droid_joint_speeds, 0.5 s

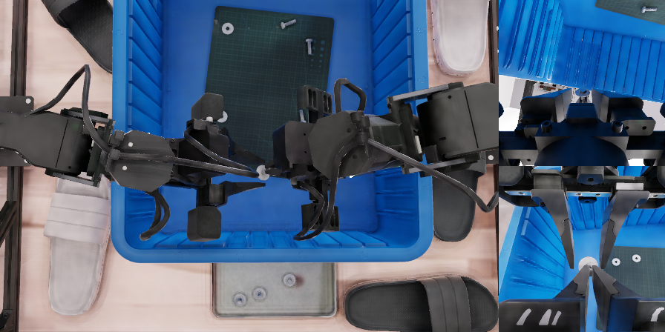R joints 11 89 75 -30 0 14, -82 -27 228, -13 70 -70, 99 2 -17, 3. L joints -13 89 57 6 -7 -15, -86 -2 212, -8 -90 -44, 98 0 -18, 28. Camera -118 -7 861, 6 2 -100, 0 -100 -2

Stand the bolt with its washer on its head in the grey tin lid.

[0.00, 0.00, 0.00, 0.00, 0.00, 0.00, 1.00, 0.09, -0.37, -0.08, -0.29, 0.08, 0.04, 0.65]
